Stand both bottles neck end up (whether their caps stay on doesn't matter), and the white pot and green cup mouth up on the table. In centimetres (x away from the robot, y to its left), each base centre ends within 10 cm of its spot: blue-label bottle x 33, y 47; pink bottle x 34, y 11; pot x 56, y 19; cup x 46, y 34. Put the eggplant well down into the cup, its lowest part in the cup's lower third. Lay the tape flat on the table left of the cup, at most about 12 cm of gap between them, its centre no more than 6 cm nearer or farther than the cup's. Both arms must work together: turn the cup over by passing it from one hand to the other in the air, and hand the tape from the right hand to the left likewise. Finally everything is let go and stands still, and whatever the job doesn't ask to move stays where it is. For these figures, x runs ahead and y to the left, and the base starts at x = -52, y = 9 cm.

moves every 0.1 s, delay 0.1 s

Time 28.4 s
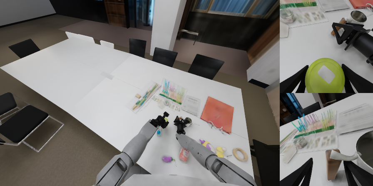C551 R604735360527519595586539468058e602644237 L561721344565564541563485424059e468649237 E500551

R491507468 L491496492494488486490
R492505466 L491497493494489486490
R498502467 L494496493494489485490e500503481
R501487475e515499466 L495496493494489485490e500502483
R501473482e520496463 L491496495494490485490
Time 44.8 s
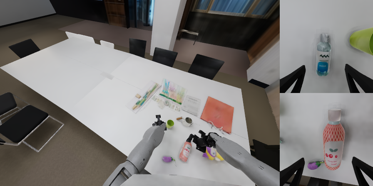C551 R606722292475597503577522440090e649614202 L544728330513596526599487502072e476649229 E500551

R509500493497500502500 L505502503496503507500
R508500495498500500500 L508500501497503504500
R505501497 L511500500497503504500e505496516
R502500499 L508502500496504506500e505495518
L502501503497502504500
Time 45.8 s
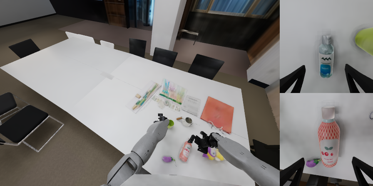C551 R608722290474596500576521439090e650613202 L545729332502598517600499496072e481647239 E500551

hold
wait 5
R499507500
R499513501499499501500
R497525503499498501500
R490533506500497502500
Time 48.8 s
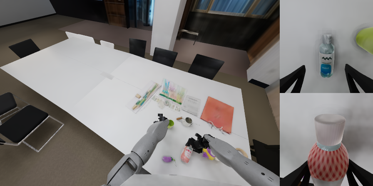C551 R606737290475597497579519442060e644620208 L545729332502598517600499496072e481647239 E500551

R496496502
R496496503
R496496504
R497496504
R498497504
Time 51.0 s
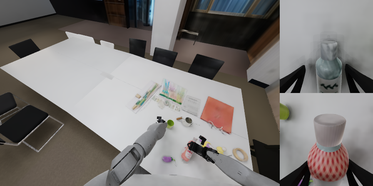C551 R607727290490590543587529459060e652608194 L544748333500599516600501493072e484643250 E500551

R502489496517498491490 L504498504501501500460e496498507
R501489496517499491490 L503497504501500499460e494499507
R501489496517499491490 L500498505501499499460
R501491495517500490490 L496499507502499500461
R501491496517501490490 L497499505501500500461
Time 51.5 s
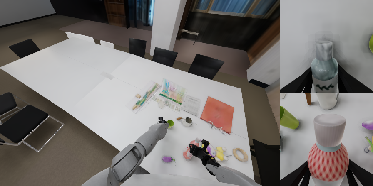C551 R609720290502574567593524471060e652606188 L547748332502599516600500492040e484642252 E500551

R499493496517501490490 L500493503
R499494496517501490490 L501488501
R501495497517502489490 L502481500
R501495497516502490490 L502480497e485504497
R499497498510501494490 L501489495e487503500
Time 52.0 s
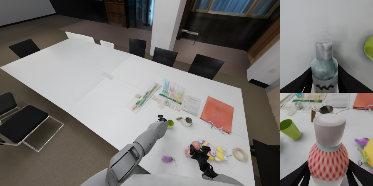C551 R610717289515551585596513476060e647610183 L547742335501598518600500492040e481643251 E500551

R499496498511501494490 L498492498
R501493499515502490490 L497490500
R504494499517504489490 L500492499
R498498497516503490490 L503498497
R496503498512502494490e465524481 L502501497
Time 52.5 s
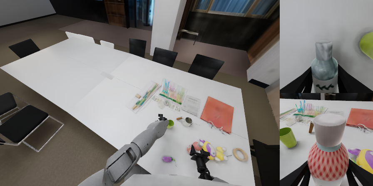C551 R611715289523529593597502476060e640617180 L546737335501598518600500492040e477644251 E500551

R497507499507502498490e467520481 L502501497
R498508496504502499490 L502501497e495499505
R495508494503500499490 L502502497e494499506
R497505497503500499490e483509491
R500503500503501500490e482509491 L497499505
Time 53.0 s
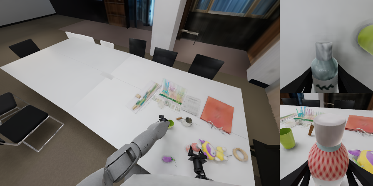C551 R611719288525521594597498474060e629624175 L547738332502599516600499491040e476644251 E500551

R499504500503501501490 L499499502
R493504497 L502500499
R496501497
R496501497e493503495
R496501497e492503494
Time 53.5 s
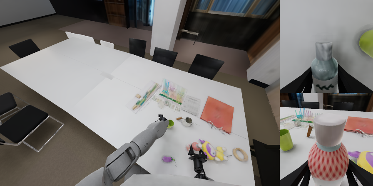C551 R612719290526518595596499474060e625626173 L546738334502599517600500492040e476644252 E500551

R495502496
R495502495
R498500497
R499500498
hold
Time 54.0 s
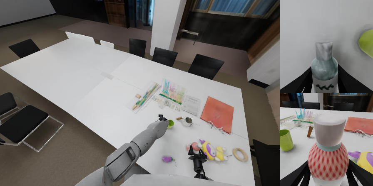C551 R612719289526518595596499473060e623627172 L547738334502599517600500492040e476644252 E500551

hold
hold
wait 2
R499500500500500500531 L500499499503501499490
R499500500500500500531 L499499498506502498490
R500500500500500500528 L497498496510504495490
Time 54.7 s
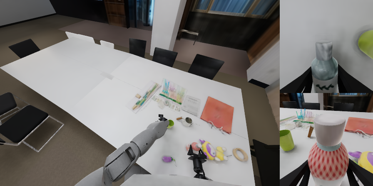C551 R611719290526517595597500474083e623627172 L547736335504598522600498491040e472644250 E500551

R502502500499501500508e491503493 L495499492513505494490
R500500493e490500487 L492501489515506494490
R496499483 L491501489516506494490
R490497471 L493499492516506494490
R491494463 L494498493515505494490
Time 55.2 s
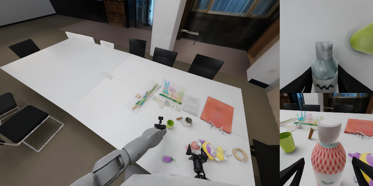C551 R610717286526516595596500473090e621625167 L546735332518587545597490480040e459647244 E500551

R494494471 L495499494510504496490e484503485
R503488476497500500500e503483477 L497498494511504496490e485503485
R510481478496500500500e512475476 L497496494515504494490
R522475488494500501500 L500495492516506494490
R530480492491499501500 L497498491513505496490
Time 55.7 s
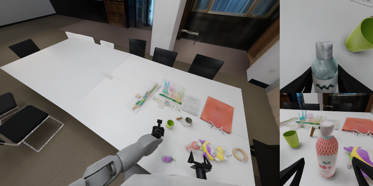C551 R610710274527522594596501472090e625617159 L546731331530571563594487470040e449648238 E500551

R531480497492498501500 L495501493511503497490
R535485503493498501500 L496499494511503496490
R535493504491498501500 L498498494512503496490
R537497503490499501500e541469522 L499497494512503497490
R538499504491498501490e541470526 L498498494512503497490
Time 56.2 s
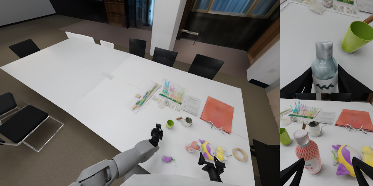C551 R624705274526535590596501472090e639604160 L544731328537557574592488463040e444649235 E500551

R540503505490498501490e538471529 L498498495512504496490
R541506504489498501494 L498499493511504497490
R526503503494498500500 L498501494506502499490e501502491
R526504502494499500493 L499499495507501498490e503502491
R531508502492499501493e524479529 L500498494510502497490
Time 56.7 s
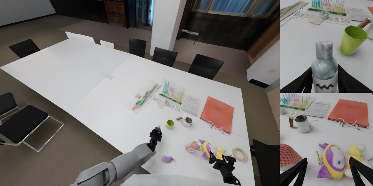C551 R640706276524548585596501473078e654592171 L542730327542541581590491458040e443649232 E500551

R537509501490499502500e530473538 L501498492512503496490
R532503506493498499500e525477535 L503499494507502498490
R534499513494498499493 L503499495507502498490
R535501513493498501493 L505495495511502497490
R539506506491499502500e516480529 L504495493513502496490
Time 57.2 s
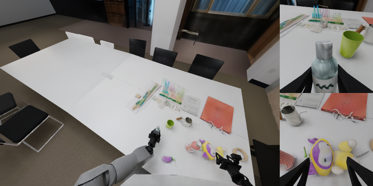C551 R655711276521561577596501473065e663583183 L541728325547522586588495453040e444649231 E500551

R528504502494499500500e513484527 L503499494507502498490
R528502506494498500493 L502499495506502498490
R532502512493499502493 L503497495509502497490
R540505509491500501500 L503497495512502497490
R530502506495500499500e507490520 L504499496507501498490e515503494
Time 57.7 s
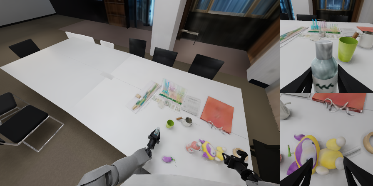C551 R667715274518571568596501474057e667578191 L540728323549509587587498451040e447650230 E500551

R527502507495499501493e506492519 L505503498504501498490e516503494
R529504509493499502493 L505506497503500498490
R544503512492500501500 L507510494504501499490
R529501509495500500500 L506505496
R526504509496500500493 L506504499
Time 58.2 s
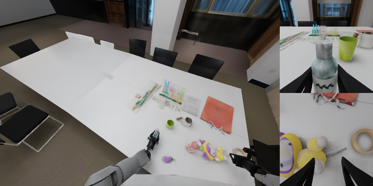C551 R684718275516580557596499474050e668577197 L540732322550501587587501450040e454650230 E500551

R527512506493500502493 L505503501
R536516506492501502500 L505505501
R533516506493501502500 L505502500
R525515506495500502500 L504501499e507501493
R519513505496501502500 L504500499e506502492
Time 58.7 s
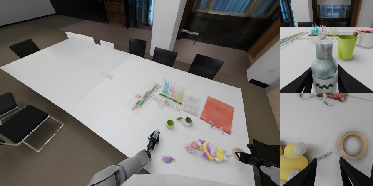C551 R698724277514587548597499474043e666584198 L540732323550500587587501450040e458650230 E500551

R515510505497501501500 L503501497
R512508505497500501500 L506502494
R508505504 L506501494
R507504504 L504499498
R507504502499500501500 L502499500
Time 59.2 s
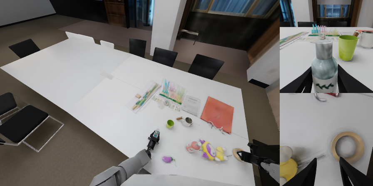C551 R703728278513589544597499474043e664591200 L541733323550500587587501450040e459651229 E500551

R507505500498501501500
R506504502498501501500
R506503503
R506504502499500501500 Le504501494
R503503501 Le504501494
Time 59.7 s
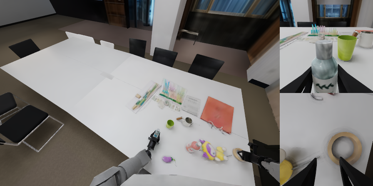C551 R706730278512590542596499474043e662594201 L541732323550500587586501450040e459651229 E500551

L501501497
L501502497
L498500501
L498500503
L498501501
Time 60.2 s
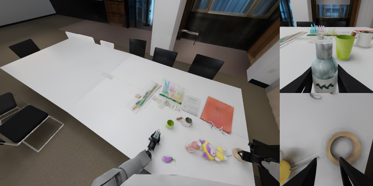C551 R707730278512590541596499474043e662595202 L542733321550500586586500450040e460651227 E500551

hold
hold
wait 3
R502506502 L500500500500500500539
R503511504 L500500500500500500539
R504522508 L500500500500500500536
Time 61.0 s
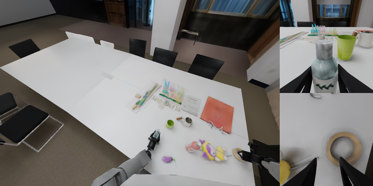C551 R708731278512591541597499474043e661597202 L541733322550500587587501450052e460651227 E500551

R502530509 L500500500500500500516
R500524508
R496521509 L497497496
R499521508 L494494491
R507518504 L489489481
